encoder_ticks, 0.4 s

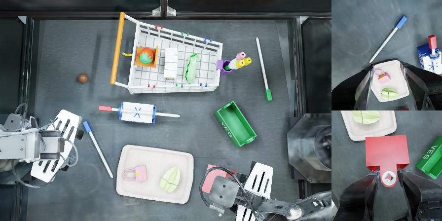R joints 26 -14 29 -19 64 53, -92 -160 181, 15 31 -94, 94 -34 4, 26. L joints 1 -19 33 1 76 -157, 3 219 170, 0 0 -100, 92 -39 0, 40. Camera 0 1 862, 14 -1 -99, 0 -100 1
2347,1885,2374,1836,2772,2657,26,2062,1827,2423,2054,2914,265,40

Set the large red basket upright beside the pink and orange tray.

2228,2029,2216,2020,2922,2427,11,2062,1827,2423,2054,2914,265,40
